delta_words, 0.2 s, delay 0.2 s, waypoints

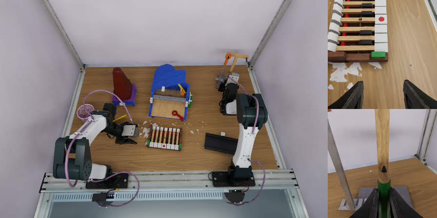R 383 874 705, 26 14 95, 96 1 -27, 11. L -147 880 333, 70 71 -9, -12 -1 -99, 43. Camera 968, -1 87 50, 100 1 0

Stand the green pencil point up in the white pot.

R down 12 near 4 tipnear 1 open 23 L right 0 tipaway 0 open 1
